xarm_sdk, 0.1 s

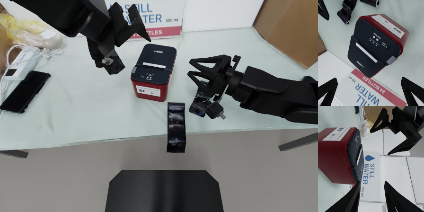R 479 -62 142, 53 85 -6, 3 5 100, 38. L 522 95 164, 33 -49 -81, -19 80 -56, 99. Base. Camera 216 24 408, 50 1 -87, 0 -100 0
right.set_servo_cartesian([479.2, -61.6, 142.0, 93.6, 0.2, 148.0])
right.set_gripper_position(321)
left.set_servo_cartesian([521.9, 95.1, 164.3, -145.1, 9.9, -159.9])
left.set_gripper_position(844)
base.move(0.0, 0.0, 0.0)

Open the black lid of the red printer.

right.set_servo_cartesian([500.8, -57.9, 129.0, 93.9, 0.5, 147.7])
right.set_gripper_position(323)
left.set_servo_cartesian([522.1, 94.9, 164.4, -145.0, 9.8, -159.8])
